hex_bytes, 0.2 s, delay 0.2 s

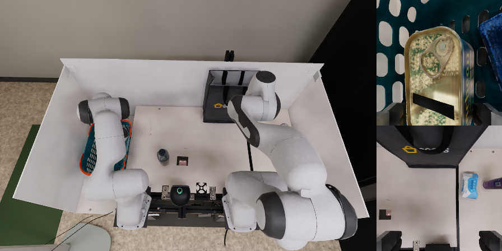R 287 866 521, 2 100 3, 100 -2 -2, 78. L -541 1388 558, -56 83 -4, 83 56 -3, 65. Camera 1287, 1 88 47, 100 -1 0

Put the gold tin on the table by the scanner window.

8008008008008008000007F571D6927FF805806AFE
